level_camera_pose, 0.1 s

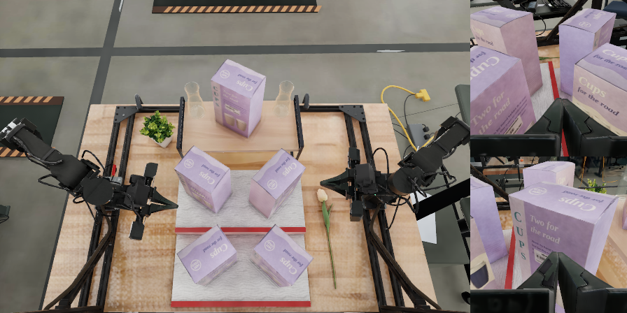R 235 761 267, -96 27 12, 12 0 99, 0. L -162 746 202, 92 39 -8, -12 7 -99, 0. Camera 1023, -1 91 42, 100 1 0
R559690317404527512512500599000 L460687301592539492488507401000

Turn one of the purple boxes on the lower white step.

R558690315405528511512501599000 L462686298591541492488508401000
